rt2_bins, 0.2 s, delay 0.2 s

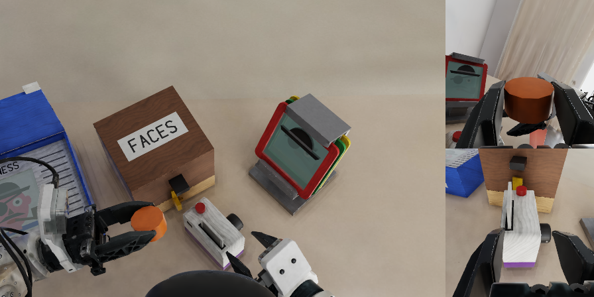R 229 -23 98, 64 68 -35, 73 -68 2, 44. L 217 102 219, 30 -92 26, -91 -20 36, 40. Camera -3 -3 859, 45 3 -89, 7 -100 1

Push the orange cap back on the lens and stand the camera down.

0 128 129 128 128 128 128 49 128 128 128 128 128 128 255
